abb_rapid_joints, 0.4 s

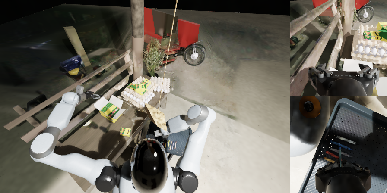R joints -118 -73 51 119 73 -28 -16, 348 -179 -38, 2 -9 -100, 99 15 1, 7. L joints 96 27 -54 -74 -98 29 30, 660 459 300, 75 -30 -60, -37 -93 0, 102. Camera -114 23 1113, 68 -1 -73, 1 -100 2
T_ROB_R: MoveAbsJ [-117.9,-73.2,50.6,118.7,72.8,-28.4,-16.4], vmax, fine, tool0;
T_ROB_R: g_MoveTo 7.0;
T_ROB_L: MoveAbsJ [96.2,26.8,-54.2,-73.9,-97.8,29.5,29.6], vmax, fine, tool0;
T_ROB_L: g_MoveTo 101.8;

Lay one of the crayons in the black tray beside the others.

T_ROB_R: MoveAbsJ [-117.8,-75.9,50.7,118.1,68.1,-25.7,-19.0], vmax, fine, tool0;
T_ROB_R: g_MoveTo 2.4;
